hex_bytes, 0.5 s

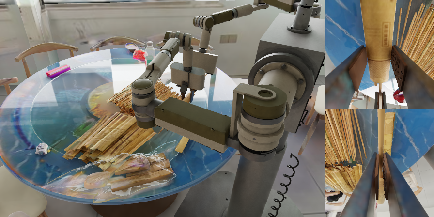R 156 714 1138, -17 93 -32, 88 0 -47, 4. L 114 723 1055, 5 99 13, -89 -1 47, 33. Camera 938, 0 60 80, 100 0 0

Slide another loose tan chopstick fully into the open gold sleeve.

7CD80281D8008008007FE7C17FA809800800800A8D
